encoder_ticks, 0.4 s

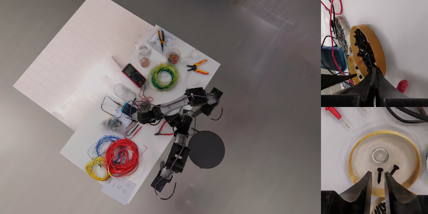R joints 51 123 89 -31 4 9, 300 52 31, 31 29 -91, 66 -75 -1, 15. L joints -78 114 47 19 -46 44, 213 -30 24, 80 -30 -51, -52 6 -85, 0. Camera 146 136 1351, 10 -15 -98, -83 -56 0
2629,3443,3059,1690,2088,2148,15,1160,3344,2584,2263,1520,2545,0

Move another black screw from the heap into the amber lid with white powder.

2618,3321,3076,1616,2083,2136,30,1163,3323,2592,2287,1489,2554,0
